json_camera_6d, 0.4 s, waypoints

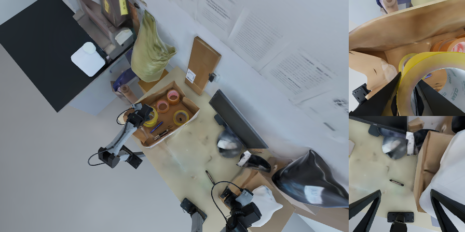R 336 434 856, 28 -19 94, 81 58 -12, 98. L -228 1 1092, -14 -13 98, 94 -34 8, 24. Camera 1235, 0 -21 -98
{"right": {"position": [0.336, 0.434, 0.856], "rotation": [0.518, -0.795, -0.316, 0.808, 0.576, -0.125], "gripper": 0.098}, "left": {"position": [-0.228, 0.001, 1.092], "rotation": [-0.323, -0.931, -0.169, 0.937, -0.340, 0.084], "gripper": 0.024}}

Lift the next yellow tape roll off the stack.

{"right": {"position": [0.336, 0.434, 0.856], "rotation": [0.518, -0.795, -0.316, 0.808, 0.576, -0.125], "gripper": 0.098}, "left": {"position": [-0.238, -0.003, 1.124], "rotation": [-0.383, -0.888, -0.255, 0.920, -0.392, -0.014], "gripper": 0.000}}
